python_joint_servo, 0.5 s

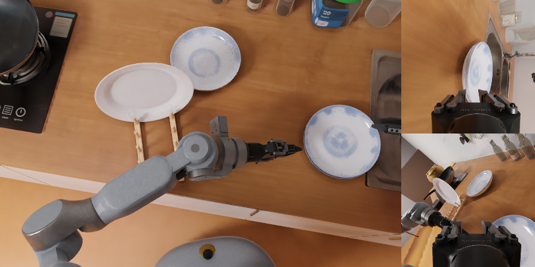R joints -9 -12 -56 85 90 -24 -73, 355 -427 202, 43 83 -37, 46 -55 -70, 40. L joints 26 -68 41 -97 -137 22 -30, 349 -258 74, 0 -88 -47, -1 -47 88, 26. Camera 152 27 1058, 28 -5 -96, -17 -99 0
right.servo_j([-0.152, -0.205, -0.984, 1.488, 1.563, -0.415, -1.268])
right.gripper.move(0.040)
left.servo_j([0.458, -1.180, 0.709, -1.693, -2.392, 0.382, -0.530])
left.gripper.move(0.026)

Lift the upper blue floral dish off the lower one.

right.servo_j([-0.230, -0.215, -0.927, 1.482, 1.574, -0.413, -1.260])
left.servo_j([0.447, -1.186, 0.733, -1.681, -2.393, 0.372, -0.512])
left.gripper.move(0.025)
